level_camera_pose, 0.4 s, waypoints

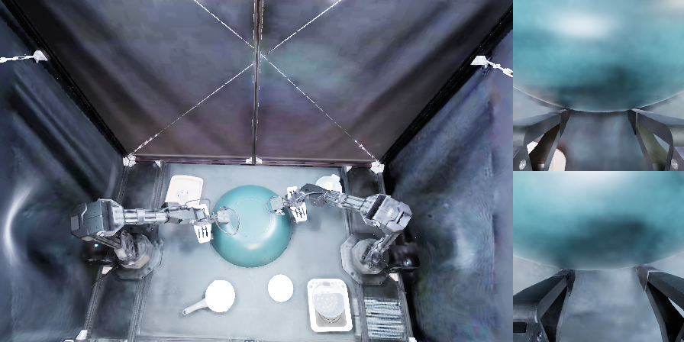R 176 1214 393, -16 98 -7, -19 3 98, 63. L -175 1205 318, 17 98 5, 19 2 -98, 63. Camera 1236, 2 90 44, 100 -2 0
R544803348484598493481503598063 L456801329517598505519502402063

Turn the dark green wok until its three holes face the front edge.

L456801330517598505519501402063
